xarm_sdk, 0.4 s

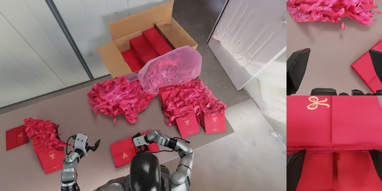R 204 69 31, -26 70 -66, 94 34 -1, 82. L 218 292 208, 74 -27 -62, -32 -95 3, 82. Camera 48 14 1059, 44 0 -90, -1 -100 -1
right.set_servo_cartesian([204.0, 68.7, 30.7, -178.9, -48.3, 108.9])
right.set_gripper_position(850)
left.set_servo_cartesian([218.3, 292.1, 207.5, 177.1, -51.9, -16.6])
left.set_gripper_position(850)

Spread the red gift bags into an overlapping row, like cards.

right.set_servo_cartesian([198.8, 84.9, 28.4, -179.0, -48.5, 108.7])
left.set_servo_cartesian([218.4, 292.0, 207.6, 177.2, -51.9, -16.6])
